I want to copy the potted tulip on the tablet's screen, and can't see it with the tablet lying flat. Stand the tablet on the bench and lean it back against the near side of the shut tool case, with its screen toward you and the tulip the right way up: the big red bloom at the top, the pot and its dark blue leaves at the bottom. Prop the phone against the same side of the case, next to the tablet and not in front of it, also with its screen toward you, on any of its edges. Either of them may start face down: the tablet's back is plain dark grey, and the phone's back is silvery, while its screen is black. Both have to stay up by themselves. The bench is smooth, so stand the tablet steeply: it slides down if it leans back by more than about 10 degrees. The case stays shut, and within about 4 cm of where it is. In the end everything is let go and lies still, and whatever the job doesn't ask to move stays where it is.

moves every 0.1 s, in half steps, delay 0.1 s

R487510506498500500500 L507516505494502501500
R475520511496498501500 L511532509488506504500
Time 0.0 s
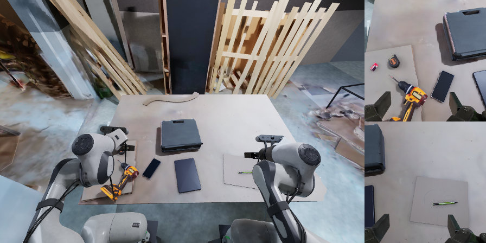C548 R601679348503588547600499495088e577631199 L419676358500587550600502496088e431632206

R454538520492496499500 L520558517480510505500
R435550531490496501500 L530576526475514507500
R436548533490498501500 L530572528475514507500
R430550536490498503500 L533576534473516508500
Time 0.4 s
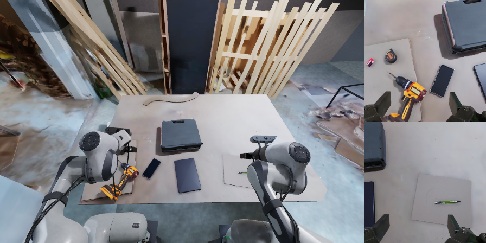C548 R596684350504590543600497497088e578629201 L421684359500590543600503493088e431627210

R428552538488498504500 L531574538471516508500
R424554538488498504500 L534576542471518510500
R440544532490498503500 L525554539477516507500
R438544532491498505500 L526558541477516509500
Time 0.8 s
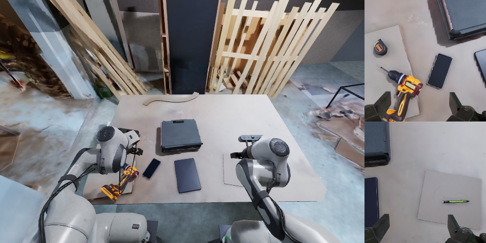C548 R587692354504592538600496500088e580622208 L426697361500596529599504486088e429618222

R434544535489498506500 L526562541475516509500
R424546538489498506500 L528570541471518510500
R436536535490498503500 L523556537477516509500
R432538537488498504500 L524562541475516509500
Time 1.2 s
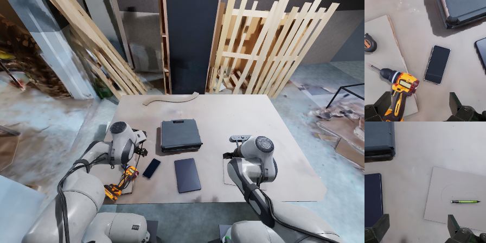C548 R578700357503594534600496503088e581616216 L430707364499599517598505480088e429610236

R429540540488498504500 L524566543475518509500
R421544543487498506500 L526574543473520510500
R435536539489500506500 L519560538477516509500
R433540539489500506500 L519564540475516509500
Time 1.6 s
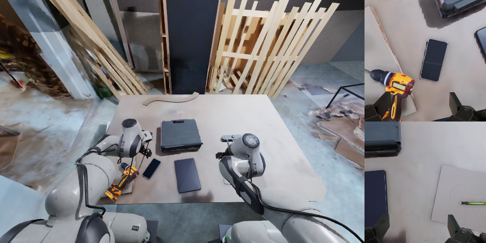C548 R570707360503596529600496505088e581611226 L434717367497600505596504473088e430605253

R429542542489500506500 L522568542473518510500
R419548543488498504500 L526574541471520510500
R430538538489500506500 L521560536475516509500
R429542540489500506500 L519564536475516509500
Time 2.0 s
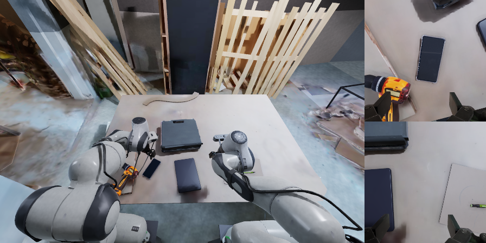C548 R561714364502597524600496508088e580607238 L438728371494600493594503467088e432604271

R429544542489500506500 L519568534473516510500
R421548543486498504500 L521576534473518510500
R432540537488500504500 L516562532477516509500
R431542539488498504500 L514566530479514509500
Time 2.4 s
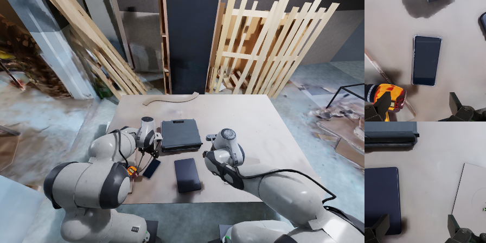C548 R552721368501598518599497510088e578604251 L442739374491598481592501461088e434606287

R429546542488498502500 L510568529481514509500
R423552545488498502500 L510572527483514508500
R437542539492500499500 L507556521487512506500
R437546543492498499500 L502556518491510505500
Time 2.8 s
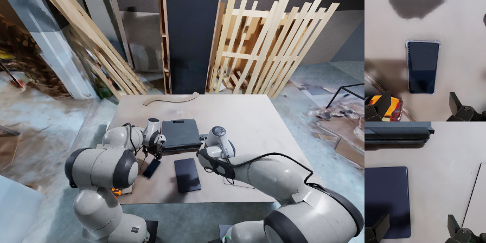C548 R543728371500599512599499512088e577604264 L445750377488596473590500457088e436611301

R435548543490498499500 L498556516493508505500
R433548543490498499500 L496554515497508504500
R433548543490498499500 L498554516499506504500
R439544540490498499500 L498548514501506504500
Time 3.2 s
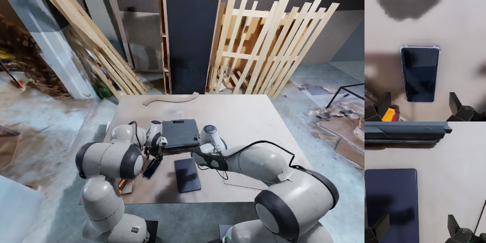C548 R534735375500600508599499514088e575606277 L445759377486594469590498456088e437615309

R446538535492498497500 L496540515501506504500
R462526529494500497500 L496528515503504504500
R469520522494500497500 L496520515503504504500
R474514520494500497500 L494514515503504504500
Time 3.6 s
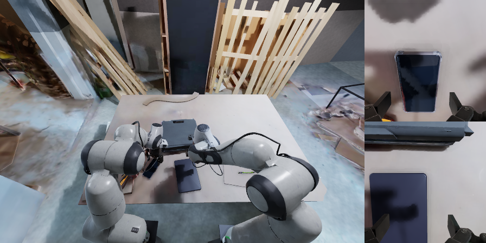C548 R527741379499600504599500516088e574609288 L446765377487594468589498455088e438618314

R478510517496500497500 L494510515503504506500
R478508517 L494508515503504506500
R480508515496500497500 L494508515503504506500
R481508513496500497500 L494506513
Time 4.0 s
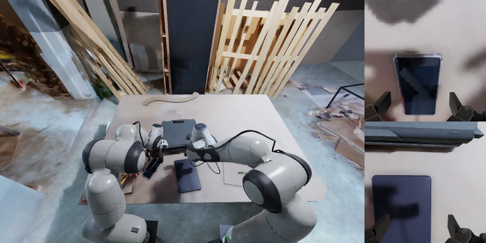C548 R524744381499600502599501517088e573611292 L445767377486594469589498455088e438619315

R481510513496500497500 L494504513
R483508512 L494504513
R487504512 L494502513
R493502509 L494502513
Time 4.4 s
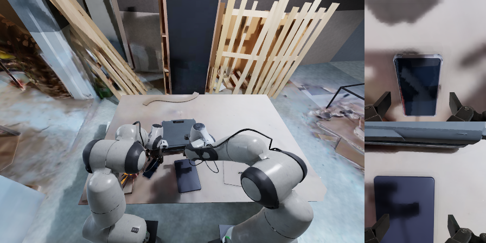C548 R522745381499600501598501517088e573612295 L445767377486594469589498455088e438619315

R495498509 L494502513
R497496506 L494502513
R497496506 L494502513
R499496506 L495502511
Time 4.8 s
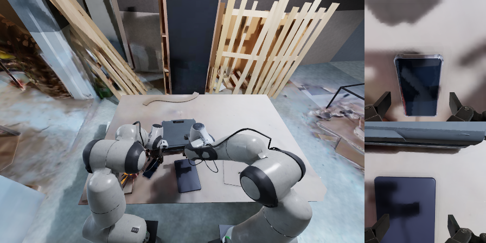C548 R521746382498600500598502517088e572612295 L445767378485594469589498454088e438619315

R499496506 L499502508
R499496506 L499502504
R499496506
R499496506
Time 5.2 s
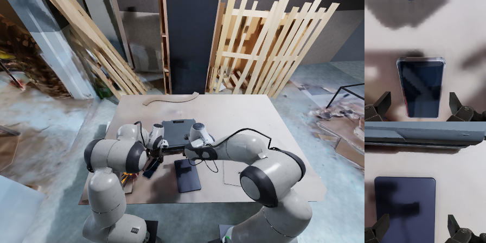C548 R521745382499600500598501517088e572612295 L445768379484594470588500453088e438619316

R497498504
R496500503
R496502503
hold
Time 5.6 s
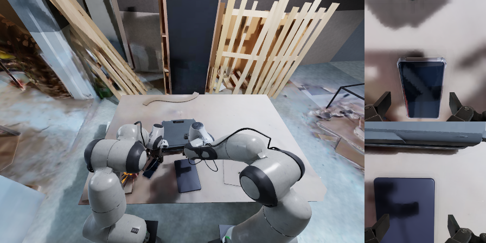C548 R521745382500600500599500517088e572612296 L445768379484594470588500453088e439620316

hold
hold
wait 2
R491512507 L502504500
R484522516 L502512502
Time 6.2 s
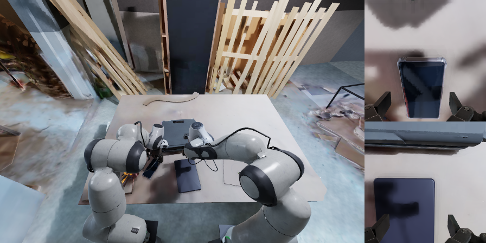C548 R521745383500600500599500517088e572613297 L445768379484594470589500453088e439620316

R472540532 L502518502
R462556545 L502524502
R455568556 L502528500
R452574563 L502528500
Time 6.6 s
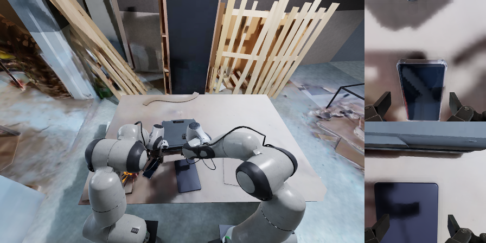C548 R518749386501600500599499517088e571616302 L445769379484594470589501453088e439620317

R452574565 L502526502
R454572565 L502526502
R463564555 L501524504
R470558546 L501524504
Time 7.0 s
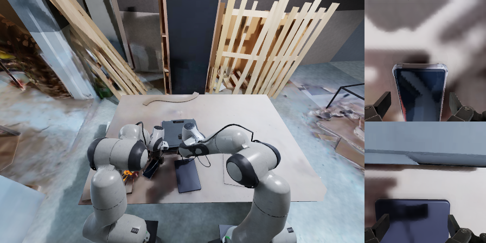C548 R511760393501600498599499517088e567625313 L445773379484594470588500453088e439622319

R480548535 L501522504
R489540526 L501522504
R494534519 L500516502
R498530514 L500510502
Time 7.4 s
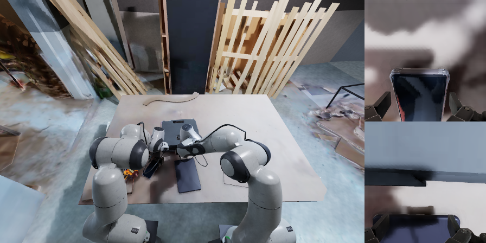C548 R508768396501600498599499517088e564632319 L445776379484594470588500453088e439623320

R499528510 L500506502
R499528510 L500502502
R499526510
R499526510
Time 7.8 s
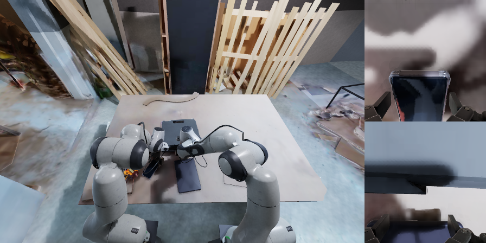C548 R508773397501600498599499517088e564634321 L445777379484594470588500453088e439624321

R499518510
R499514510
R499512510
R499512510
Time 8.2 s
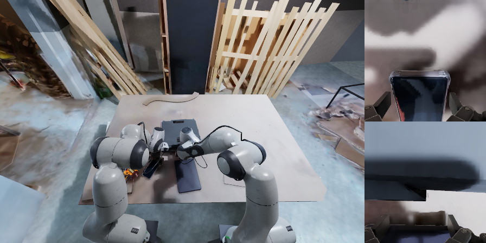C548 R508776397501600498599499517088e563636322 L445777379484594470588500453088e439624321

R499514510
R499516510
R499516510
R499512510
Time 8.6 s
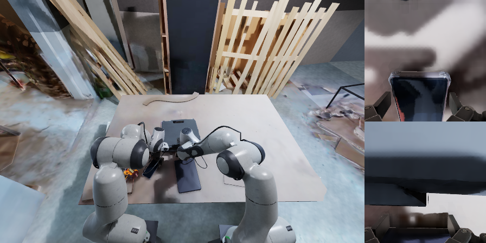C548 R508778397501600498599499517088e563637323 L445777379484594470589500453088e439624321

R499506510
R499502510
R499498510
R501498508
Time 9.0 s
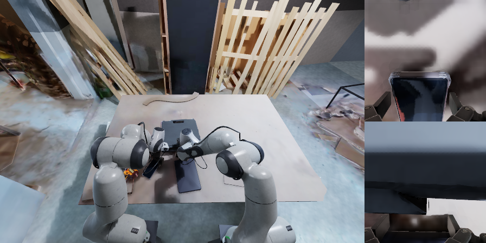C548 R508779397501600498599500517088e562638323 L445777379484594470589500453088e439624321

R501498504
hold
hold
hold
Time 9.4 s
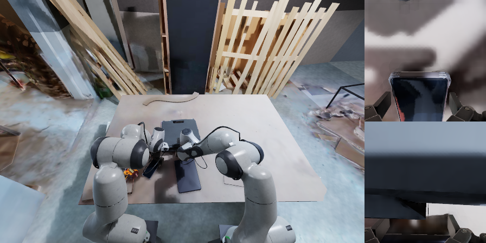C548 R508779398500600500599500517088e562638323 L445777379484594470589500453088e439624321

hold
R504500487 L500500500500500500460
R505500477 L500500500500500500460
R511500462500504500500 L500500500500500500460
R517498447 L500500500500500500460
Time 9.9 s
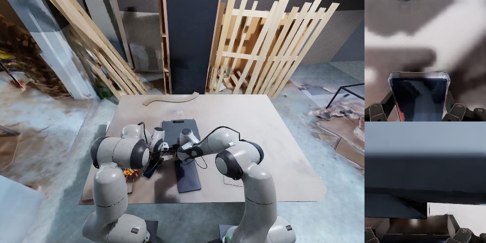C548 R507780398500600500599500517088e562638323 L445777379484594470588500453076e439624321

R524494434500508498500 L500500500500500498460
R530494419498508498500 L500500500500500498460
R533496413498510498500
R534494407498510498500
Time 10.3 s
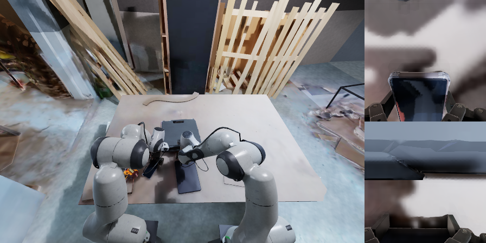C548 R508780393500600501599500514088e562635321 L445777379484594470588500453076e439624321

R536496404496510497500
R535496402496510497500
R535494402496510499500
R533494403496512499500
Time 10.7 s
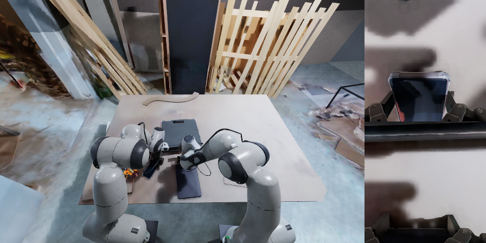C548 R511780384500600501600500509088e562631317 L445777379484594470588500453076e439624321

R533494403496512499500
R531494403496512499500
R530494403496510499500
R526494410496510499500
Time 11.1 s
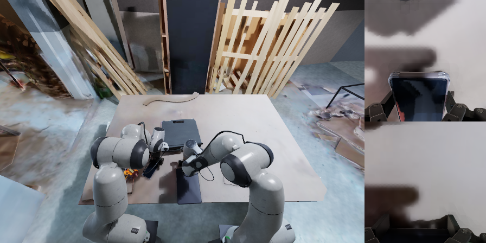C548 R513780375500600501600500504088e563627313 L445777379484594470588500453076e439624321

R526494420496508499500
R523494428496508499500
R520494437498508498500
R519494443498508498500
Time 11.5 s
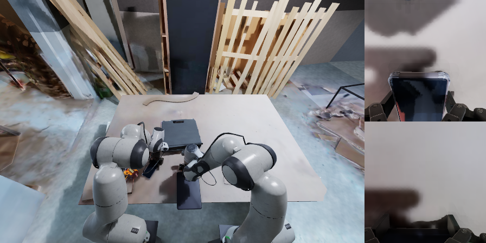C548 R515780367500600501600500501088e563624310 L445777379484594470589500454076e439624321

R517494445498506498500 L504500499
R517494449496506499500 L504500499
R518494451496506501500 L504500499
R518494451496506501500 L504500497
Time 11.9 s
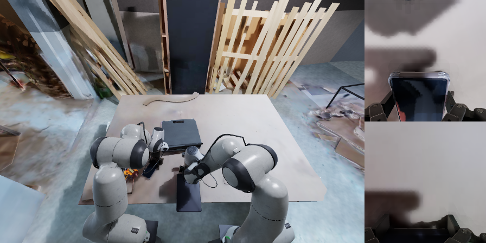C548 R516780364500600501600500499088e562623308 L445777379484594470588500453076e439624321

R516494453 L504500497
R514494456 L504500497
R513494460 L504500497
R511494464 L504500497
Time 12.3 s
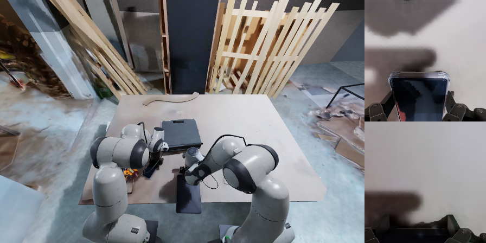C548 R516780362500600501600500498088e563622308 L445777379484594470588500453076e439624321

R512494466 L504500497
R510494466 L504500497
R508494471 L504500497
R505494479 L504500497
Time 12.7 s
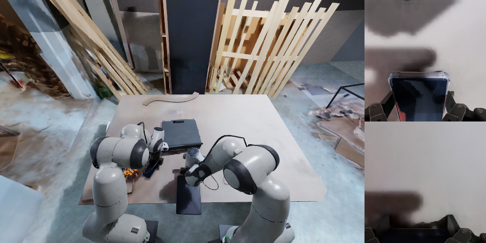C548 R517780360500600500600500497088e563621307 L445777379484594470588500453076e439624321

R502494486 L504500497
R501494492 L504500497
R499494494 L504500497
R499494494 L504500497
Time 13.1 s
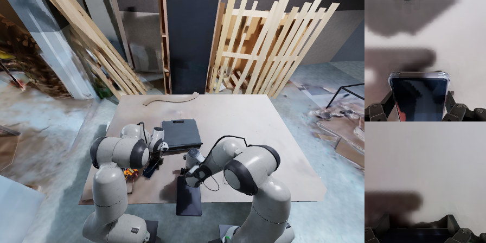C548 R518780359501600500600499496088e563621306 L445777379484594470588500453076e439624321

R499494494 L504500497
R499494494 L504500497
R499494494 L504500497
R499494494
R499494496
R498496498 L494500499
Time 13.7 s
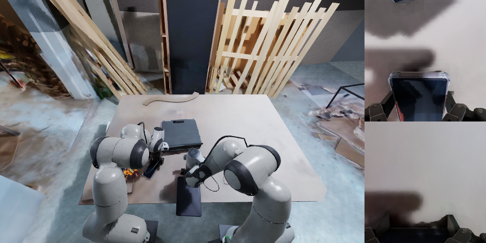C548 R518780358500600500600500496088e563620306 L446777379485594470589499454076e439624321

R498496500 L492500499
L492500499
L492500499
L492500499
R501482506 L496484499
R501466508 L498468498
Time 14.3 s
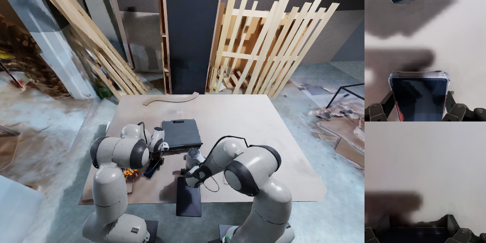C548 R518779358500600499600500496088e563620305 L446777379485594470589499453076e439624321

R506434515 L504434499
R515408522 L510400499
R555396523 L520362497509498505490
R591394520 L530336498517498508490
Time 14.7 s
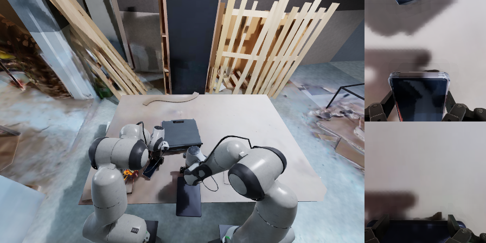C548 R517771359500600499600500497088e566616300 L446772380485594470588500453076e439622318

R613416513 L531354494524494511490
R616436507 L528382486528494514490
R607452502 L522412483530494516490
R573470500 L508444487524496515490
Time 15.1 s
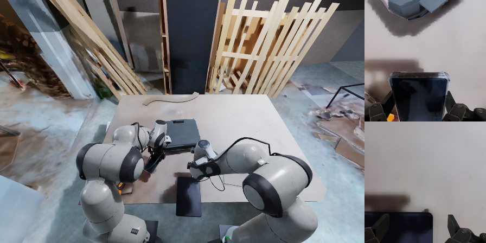C548 R532759360500600499600500497088e572609288 L452754381483596480589506456076e439613305

R571472503 L505456495526496515490
R575470506 L504458501528496516490
R588464510 L507452507533496518490
R574468512 L507456505528498514490
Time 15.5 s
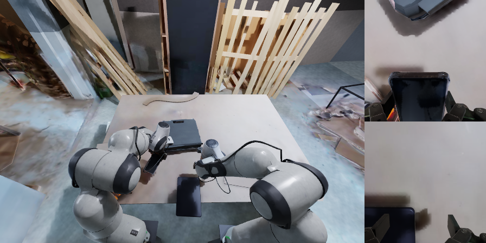C548 R542755359500600499600500497088e575607281 L453749380479597490590515459076e439609297

R576464512 L511450505530498514490
R580462510 L509446505532498516490
R590460508 L511442507537496517490
R574466510 L509448505530496512490
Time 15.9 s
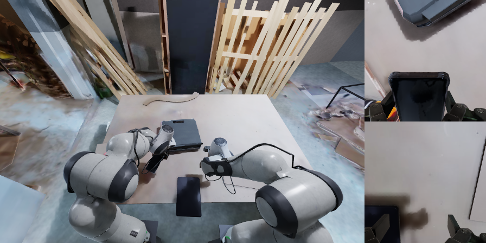C548 R553751359500600499600500497088e578605276 L455746380473596501590525464076e439608292

R576464510 L513450506530496510490
R578462510 L511450511534496510490
R590458510 L512450515538496511490
R574466510 L511456511529498508490
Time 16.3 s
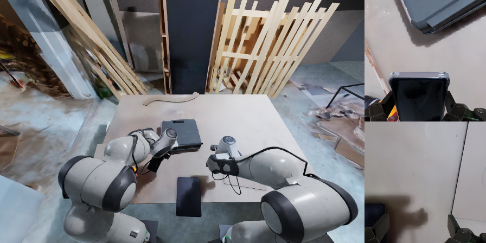C548 R564747359500600499600500497088e579604270 L457742381469594513589533470076e438606287

R578464510 L516456512531496506490
R582462509 L516456516537496503490
R582462509 L517456520537496503490
R590460510 L521458519540494499490
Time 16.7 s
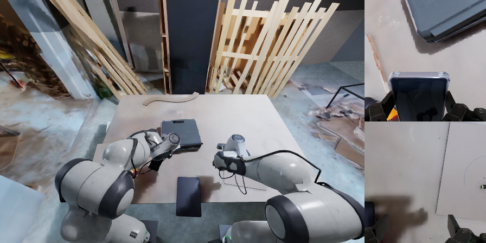C548 R574743359499600499600500497088e581604266 L459740382467591524589538477076e438605284

R596458509 L523460523544494496490
R592460510 L524464527545494492490
R586462511 L524468527545494490490
R570468513 L522472529543494486490
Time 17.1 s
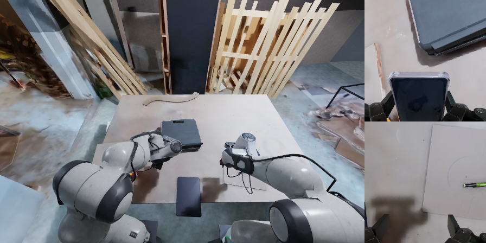C548 R585739358498600499600502496088e582603261 L463738385469587539591539487076e438605282

R558474514501498494500 L520474532540494485490
R545480516501498492500 L518478532538494483490
R536484515499498492500 L519480534536496483490
R532486516499498492500 L521484536534496483490
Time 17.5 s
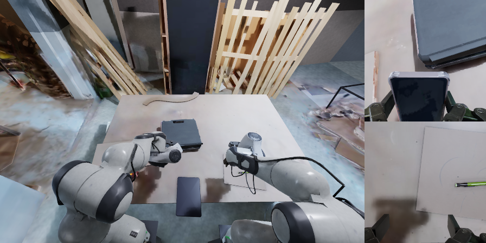C548 R589737358497600500600503496088e583603259 L466738387474581553594533496076e438605282

R532486516499498492500 L523488535532496484490
R532486516499498492500 L525492537532496484490
R532486516499498494500 L528494541532496482490
R532486516499498494500 L530496544532496482490
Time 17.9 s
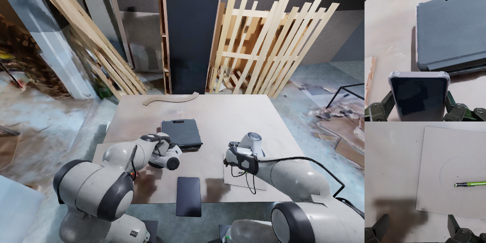C548 R589737358498600500600502496088e583603259 L468738389479574564597525503076e438605284

R532486516499498494500 L531494548534496481490
R532486516499500494500 L533492554536496483490
R530486516499500494500 L536490556536496483490
R528488516499500494500 L535486550528500486490
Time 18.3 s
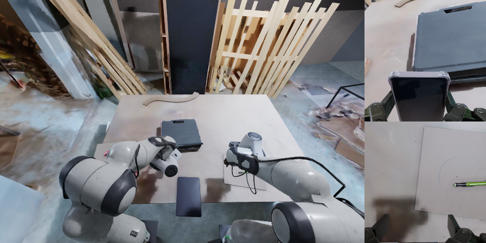C548 R590736358498600500600502497088e583603259 L470740391483567572598516509076e439606287

R524490515499500494500 L537486550527500488490
R522490513 L535482550527500488490
R522490513 L535480548529500488490
R520490513 L538482545528502486490
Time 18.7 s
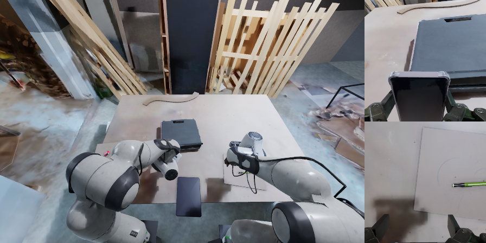C548 R591736358498600500600502497088e583603259 L471741393484561578599510513076e441607290

R520490513 L540484545528502486490
R520492513 L540484541525502489490
R520492513 L538482539523504489490
R520492513 L535480536517504492490
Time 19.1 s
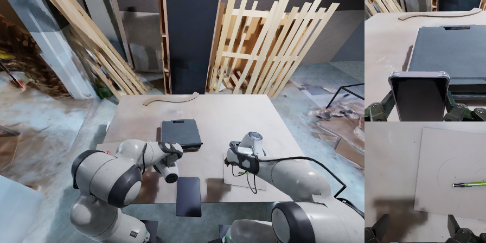C548 R591736358498600500600502497088e583603259 L472742395485555582599505515076e442608292

R520492513 L533478534515504494490
R520492513 L531476534514504496490
R518492512 L531474532514506496490
R513496508 L531476532513506494490
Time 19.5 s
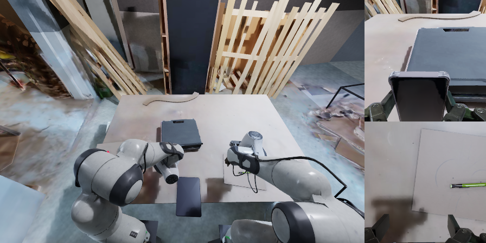C548 R592735359500600500600500497088e583603259 L473742396485554583599503515076e443609293

R507502505 L528476531513506494490
R503504504 L528476531513504494490
R500506502 L528476531512504496490
R500506502 L528476531512504496490
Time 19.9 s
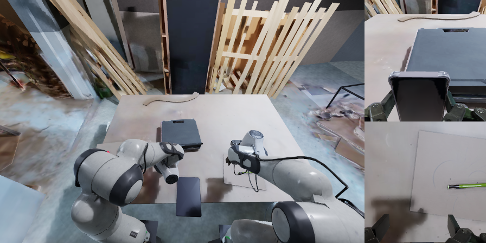C548 R593734360500600500600500497088e583603259 L473742396486554583599503515076e443609293

R500506502 L528478531512504496490
R500506502 L528478529512504496490
R500506502 L528478529512504496490
R500506502 L528478529512504496490
R500506502 L528478529512504496490
R498506502 L528478529512504496490
R498504502 L525482525510504497490
